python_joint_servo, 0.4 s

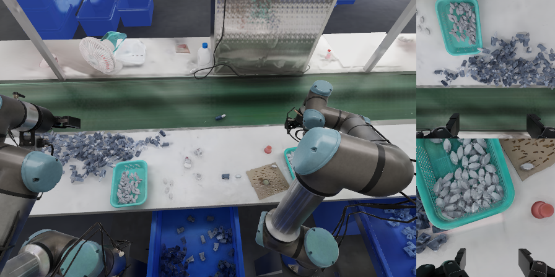R joints 66 -78 111 -123 -90 -11, 526 -478 106, 0 0 -100, 23 97 0, 71. L joints 72 -125 111 -104 -82 -15, 381 440 428, 48 -1 -88, 2 100 -1, 87. Camera -93 -2 1047, 54 -4 -84, -5 -100 1
right.servo_j([1.145, -1.357, 1.937, -2.151, -1.571, -0.191])
right.gripper.move(0.071)
left.servo_j([1.260, -2.187, 1.940, -1.808, -1.440, -0.262])
left.gripper.move(0.087)

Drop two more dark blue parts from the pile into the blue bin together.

right.servo_j([0.910, -1.298, 1.843, -2.111, -1.570, 0.180])
left.gripper.move(0.088)
